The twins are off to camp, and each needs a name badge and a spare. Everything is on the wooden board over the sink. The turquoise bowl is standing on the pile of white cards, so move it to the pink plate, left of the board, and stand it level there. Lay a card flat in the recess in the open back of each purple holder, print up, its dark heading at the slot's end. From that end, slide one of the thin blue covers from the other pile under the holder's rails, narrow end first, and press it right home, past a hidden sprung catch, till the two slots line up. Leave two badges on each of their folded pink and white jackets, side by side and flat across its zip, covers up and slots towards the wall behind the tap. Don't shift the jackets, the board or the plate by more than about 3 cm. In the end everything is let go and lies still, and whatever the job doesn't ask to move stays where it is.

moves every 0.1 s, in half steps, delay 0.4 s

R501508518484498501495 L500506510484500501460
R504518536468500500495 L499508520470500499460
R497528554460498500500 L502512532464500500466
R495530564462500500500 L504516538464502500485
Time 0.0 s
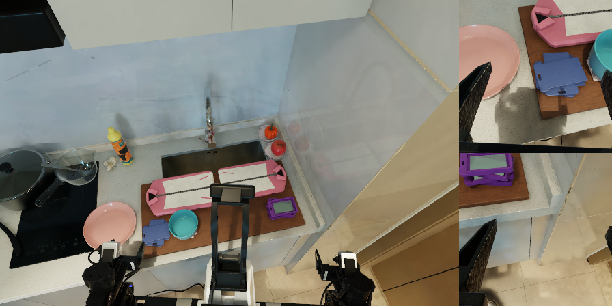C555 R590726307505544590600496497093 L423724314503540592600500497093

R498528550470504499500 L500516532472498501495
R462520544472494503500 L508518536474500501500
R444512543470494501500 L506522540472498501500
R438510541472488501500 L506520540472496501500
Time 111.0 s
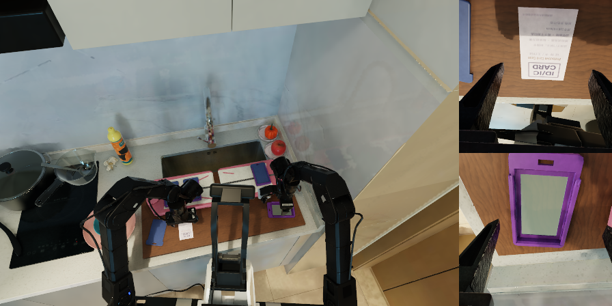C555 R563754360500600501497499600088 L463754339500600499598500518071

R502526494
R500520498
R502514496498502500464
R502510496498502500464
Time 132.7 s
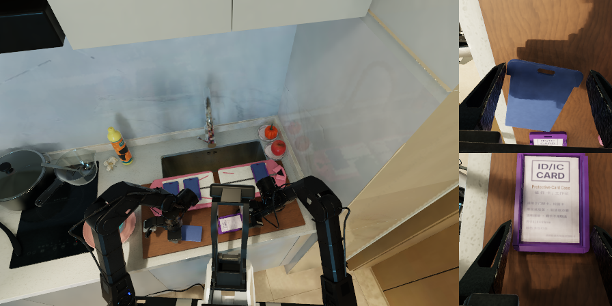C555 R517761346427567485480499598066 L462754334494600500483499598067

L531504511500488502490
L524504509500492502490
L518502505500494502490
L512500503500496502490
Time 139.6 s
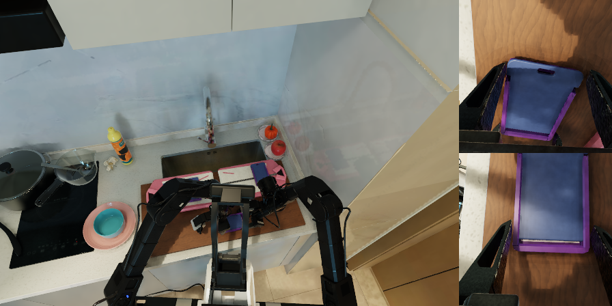C555 R518761346427567486480500598066 L497762342496600498463500593067

R494500498 L510498502
R494500498 L510498502
R492500498 L510498502
R494500498 L510498502
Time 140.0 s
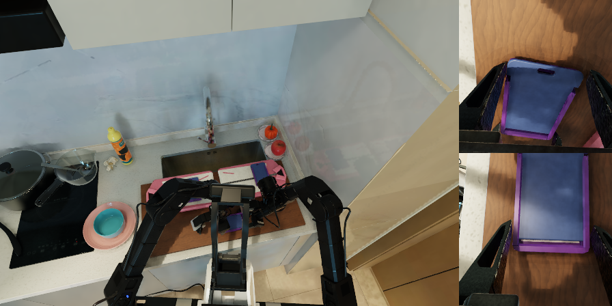C555 R518761346427567486480499598066 L497762342497600499462500593067

R494500498 L510498502
R494500498 L510498502
R492500498 L510498502
R494500498 L510498502
R494500498 L510498502
R494500498 L510498502
R494500498 L510498502
R492500498 L510498502
R494500498 L498498500
R494500498 L488498497
R494500498 L484498497
R494500498 L484498495500510500514
R494500498 L484500495498522502511
R492500498 L482502493496528506507
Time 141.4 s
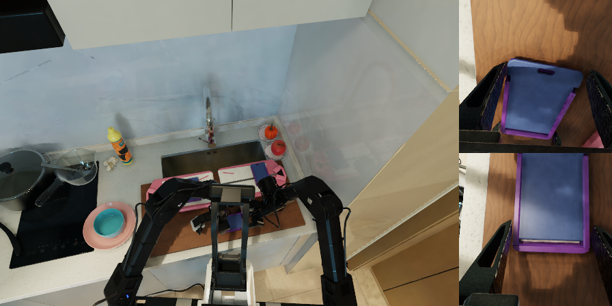C555 R518761346427567486480499598066 L497762342499600500462500592067

R494500498 L475502489496528508500
R496500500 L475504489496516510473
L477502489496504510473
L478504491496502510485
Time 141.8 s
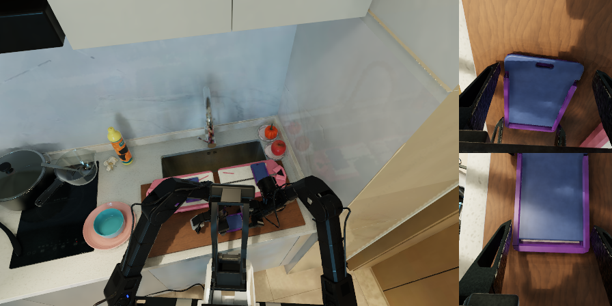C555 R518761346427567486480499598066 L498762343504600502473500596077

L476504491496502510485
L476504491496502510485
L475504489496504510490
L480504493496502508490
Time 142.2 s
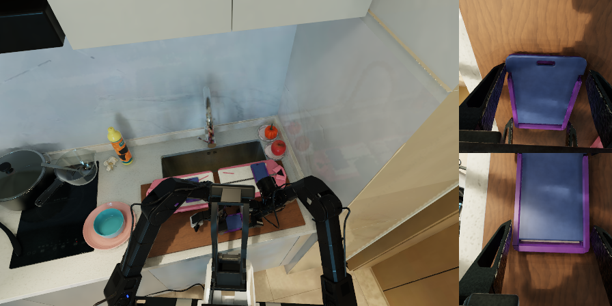C555 R517761346427567486480499598066 L498762342504600501479500598066

L490502494496502506490
L500504494
L512502499
L516502501
L516504501
L514504499
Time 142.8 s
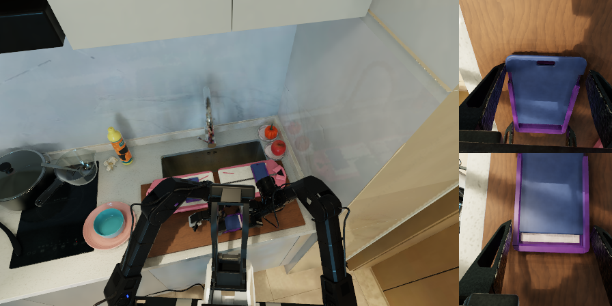C555 R517761346427567485480499598066 L496761342501600500479500598066

L514504499
L508502500
L504502500
hold
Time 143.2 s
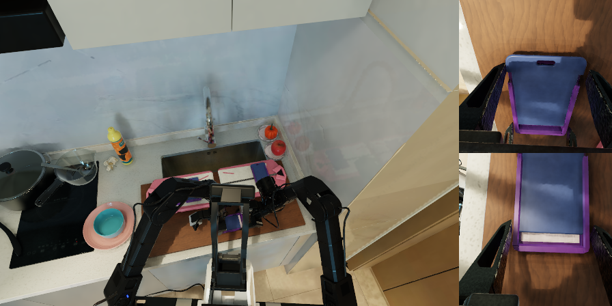C555 R517761346427567485480499598066 L496762342499600499480501598066

L506500502
L508500502
L508500502
L506500502
L506500500
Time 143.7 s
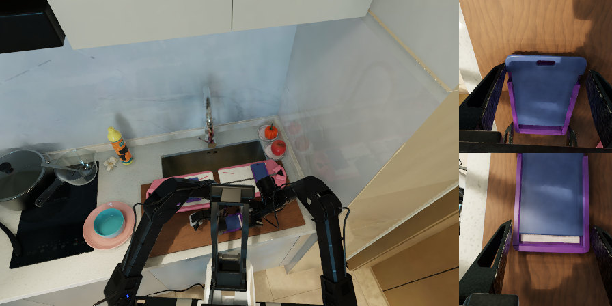C555 R517761346427567485480499598066 L496762342499600499480501598066

L506500502
L506498502
L504498502
hold
L502500500502500500514
L502500500502500500512
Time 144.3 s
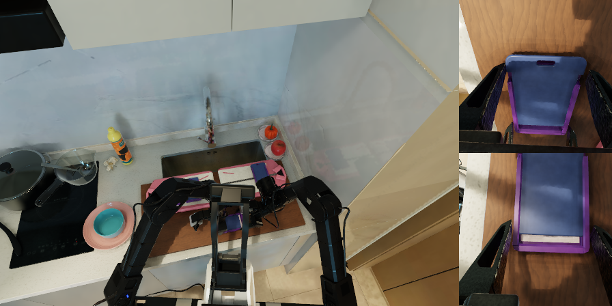C555 R517761346427567485480499598066 L497762342499600499480501598066

L500500500500500500508
L496500496
L496500496
hold
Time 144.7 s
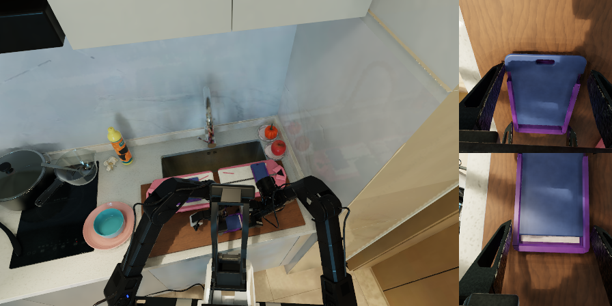C555 R517761346427567485479499598066 L497762343501600500479500598077

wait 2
L494500498
L488500499
L486500497
L486498501
L486498503
L490500502
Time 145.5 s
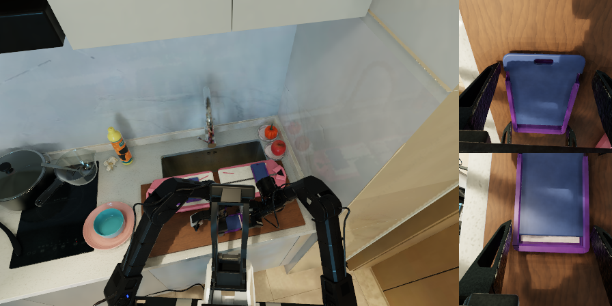C555 R517761346427567485480499598066 L496762342500600499480501598077

L496498502
hold
hold
L498500502500498500473
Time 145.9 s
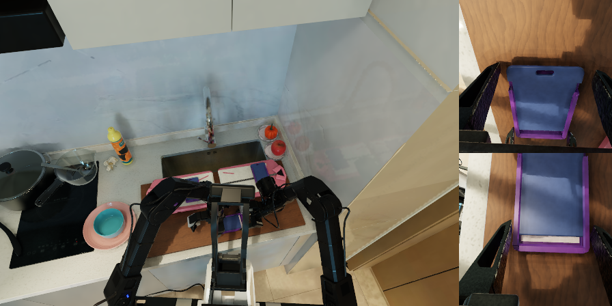C555 R517761346427567485480499598066 L494762341500600499480501598077

L498500502500498500473
L498500502500500500484
L498500502500500500485
L498500502500498500485
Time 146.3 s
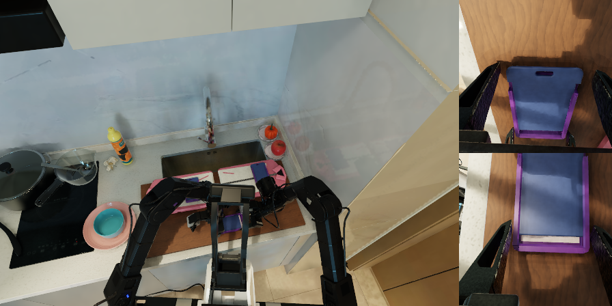C555 R517761346427567485480499598066 L494762341500600499480501598067

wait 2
L508500502
L514500501
L514502499
L516502501
L522500503
L526500505
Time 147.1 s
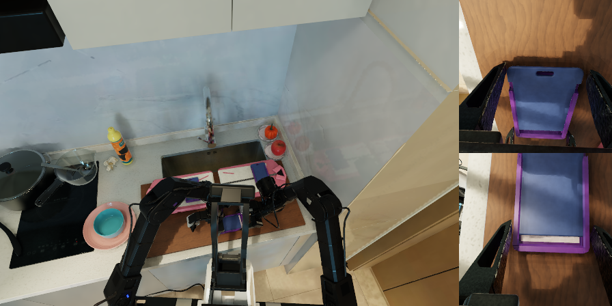C555 R517761346427567485480499598066 L494762341499600498480501598067

L524500505
L516500501
L508500502
L504500502
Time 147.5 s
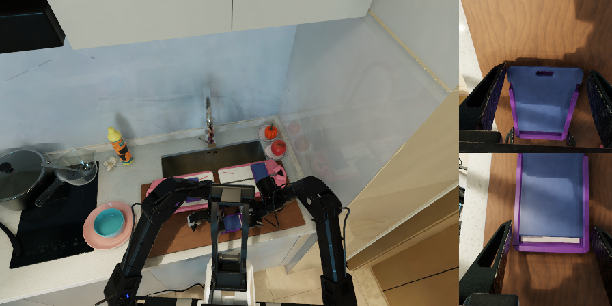C555 R517761346427567485480499598066 L496762342498600498480501598067

L506500502
L508500502
L508500502
L508500502
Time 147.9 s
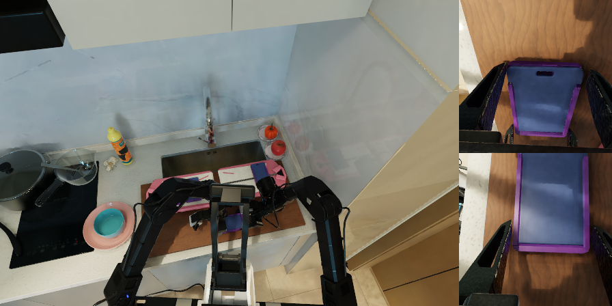C555 R517761346427567485480499598066 L496762342499600498480501598067

L508502500
L508502500
L506500500
L506500502
L504500502
L504500502
L504498502
L504498502
L504500502
L504500502
L504498502
L504498502
L504498502
hold
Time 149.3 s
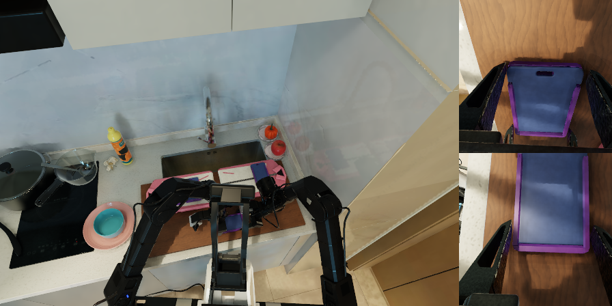C555 R517761346427567485480499598066 L496762342499600499480501598067

L502498502502500498515
L502500502502500498515
L496500498498502502510
L481504487494504508500
L488504493496502504500
L492504494
L494502496
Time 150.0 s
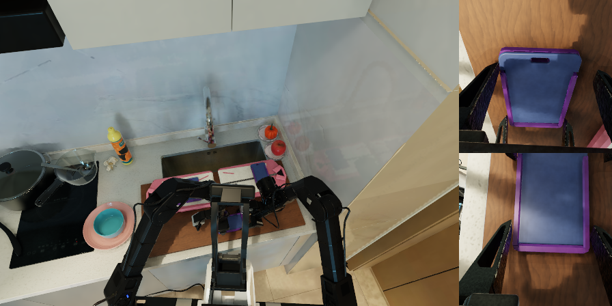C555 R517761346427567485480499598066 L498762343502600501479499598080

L496502496
L498482498
L500460498
R504486502500506502490 L486442499
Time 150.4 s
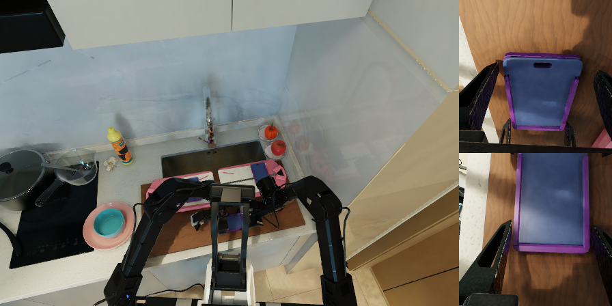C555 R517761346427567485480499598066 L498762343501600501479500598080

R508472504502514502490 L472432497
R508472504502512502490 L474450499
R506466508504516502490 L460468498
R505462514504526502490 L440478495
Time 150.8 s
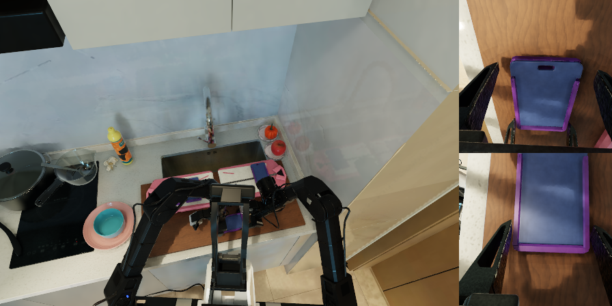C555 R517761346427567486481500598066 L496757342499600499480501598080

R505460512506524504490 L438482497
R503456514508522506490 L438482499
R505454518506528504490 L434488495
R505458516506522504490 L442492495
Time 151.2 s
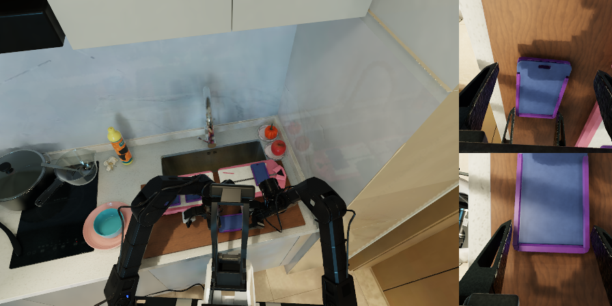C555 R520759346427569494495503600066 L488751340499600499481501598080

R503456526506524506490 L450492498
R504458538504532504490 L450494496
R500458548508536504490 L464496498
R497462552508536506490 L486496501
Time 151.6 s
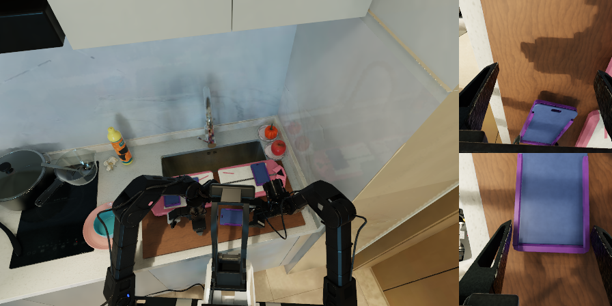C555 R521753349428569509514502599066 L475749339499600499480501598080

R495474552506534506490 L500496504
R493480556506536504490
R491484557506536504490
R491484555506534504490
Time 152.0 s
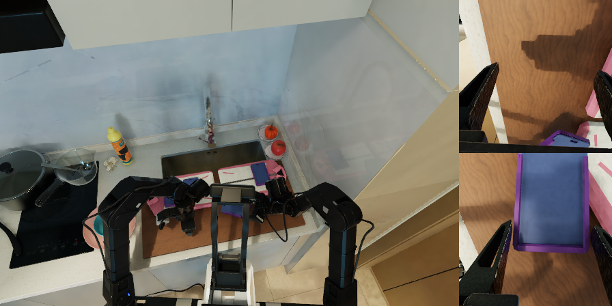C555 R522750356432569525536501593066 L469748339500600499479501598080

R491484557506534504490
R491480559508536506490
R489482557508536506490
R491486555506534506490
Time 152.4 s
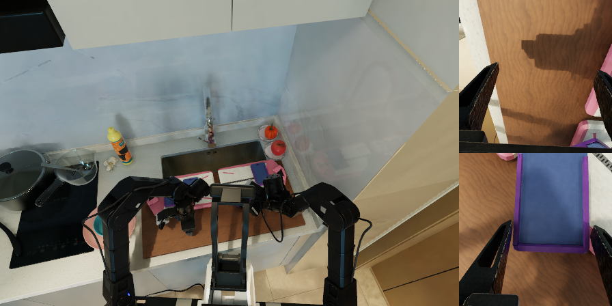C555 R523750365442569542559501580066 L469748339500600499479501598080

R489490553506534504490
R490492551506536504490
R488494543506536506490
R490496537506536506490
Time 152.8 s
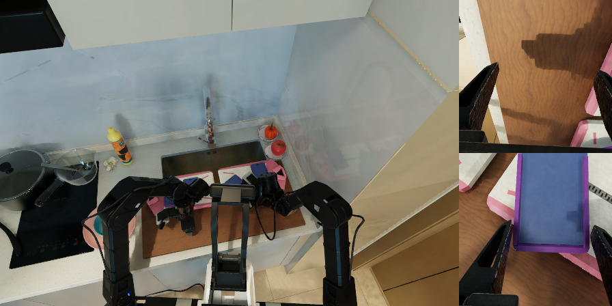C555 R523751376457569558580500559066 L469748339500600499479501598080

R491500526506536504490
R491502520506534504490
R491506512504522506490
R492510508504510504490
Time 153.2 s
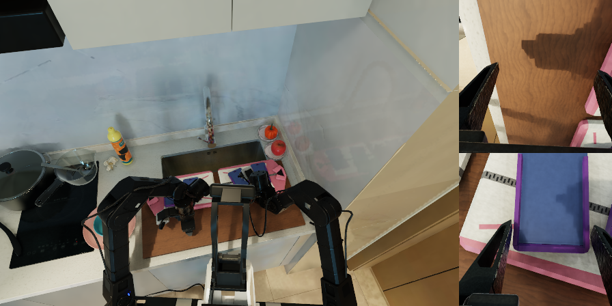C555 R523754382473569567592499539066 L469748339500600499479501598080

R496504506
R496502502
R496502500500500502514
R496500500500500502512
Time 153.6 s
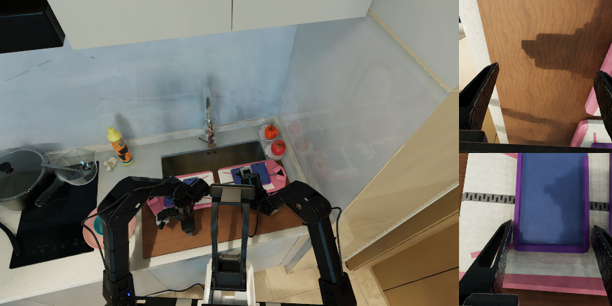C555 R522756384484567573597499522066 L469748339500600499479501598080

R498498500500500502508
R498490504
R500490504
R500492502
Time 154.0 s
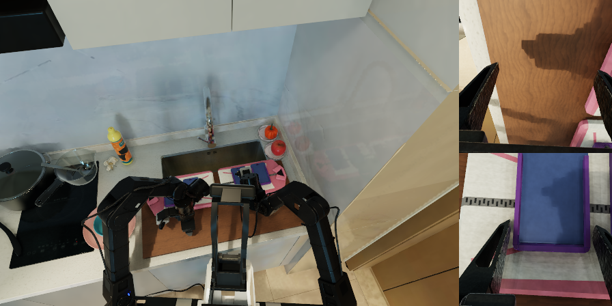C555 R521758384484567573598499522077 L469748339500600499479501598080

R500494502
R500496502
R500474504
R500450504
R500438498
R496440490
R495456482
R497470484
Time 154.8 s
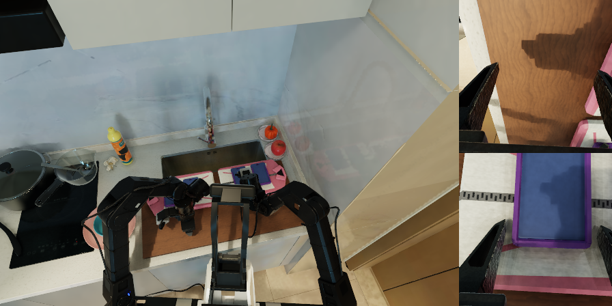C555 R522754384485568572598499522077 L469748339500600499479501598080

R499482480
R499490480
R497494480
R497496482
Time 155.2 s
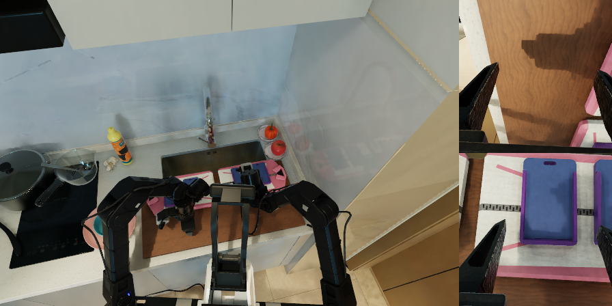C555 R522745382484566573598500522077 L469748339500600499479501598080

R497494484
R497492484
R499492486
R500494492
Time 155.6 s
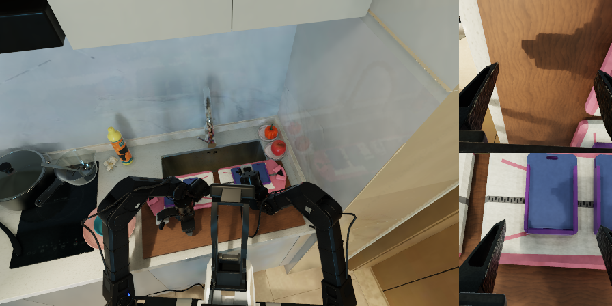C555 R522744378484567572598499522077 L469748339500600499479501598080

R500496496
hold
hold
hold
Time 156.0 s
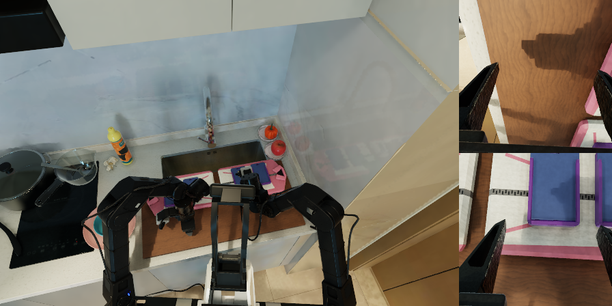C555 R521743376484567572598499522077 L469748339500600499479501598080

hold
hold
hold
hold
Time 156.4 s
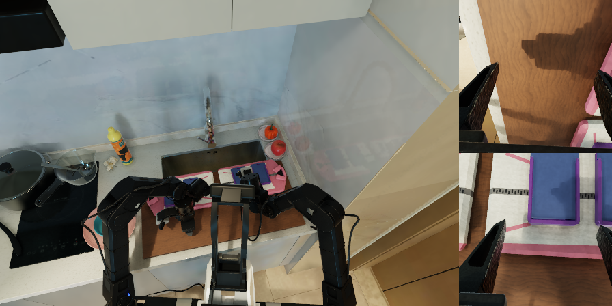C555 R521743376484567572598499522077 L469748339500600499479501598080

hold
hold
hold
hold
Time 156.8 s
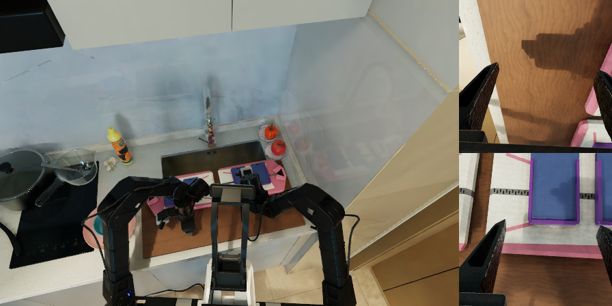C555 R521743376484567573598499522077 L469748339500600499479501598080

hold
hold
hold
hold
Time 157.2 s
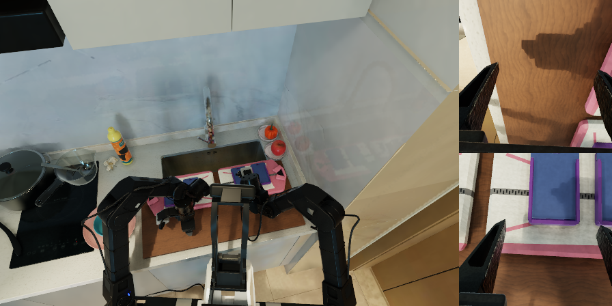C555 R521743376484567573598499522077 L469748339500600499479501598080

done
